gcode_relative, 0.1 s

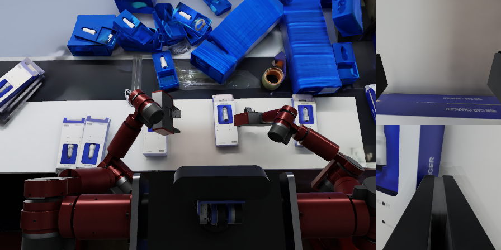R 380 -154 24, 15 47 -87, 12 -88 -46, 0. L 374 111 83, 1 -40 -91, -100 -3 0, 78. Camera -16 48 1285, 29 1 -96, -1 -100 -1

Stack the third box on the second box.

T1 G91 G1 X-0.4 Y6.0 Z0.0
T2 G91 G1 X0.0 Y-1.8 Z-3.4
